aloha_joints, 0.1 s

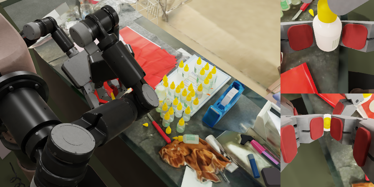R joints -33 107 -153 101 54 -119 -155, 328 -87 119, 6 17 -98, 94 -35 0, 13. L joints -93 -106 146 -114 -16 78 20, 329 -105 58, 12 -80 -58, -99 -16 1, 2. Camera -62 -719 986, 42 50 -76, 76 -64 0
[-1.629, -1.843, 2.548, -1.984, -0.284, 1.369, 0.352, 0.02, -0.573, 1.867, -2.668, 1.759, 0.934, -2.069, -2.702, 0.12]

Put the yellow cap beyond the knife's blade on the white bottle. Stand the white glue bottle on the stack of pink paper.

[-1.620, -1.841, 2.550, -1.990, -0.281, 1.359, 0.357, 0.00, -0.540, 1.882, -2.640, 1.745, 0.958, -2.089, -2.700, 0.25]
